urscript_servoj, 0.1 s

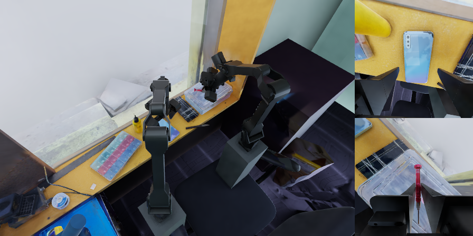R joints -12 87 52 -29 -20 -56, 346 -263 74, 47 26 -85, 70 -69 18, 9. L joints -37 119 94 -66 0 -47, 310 18 56, -1 2 -100, 17 -98 -2, 86. Camera -184 313 903, 46 -35 -82, -60 -80 0
servoj([-0.2097, 1.5234, 0.9004, -0.4993, -0.3540, -0.9697]) # right
rq_move(229) # right
servoj([-0.6400, 2.0710, 1.6362, -1.1594, -0.0041, -0.8164]) # left
rq_move(0) # left

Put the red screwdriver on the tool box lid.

rq_move(246) # right
servoj([-0.6395, 2.0705, 1.6349, -1.1587, -0.0041, -0.8154]) # left
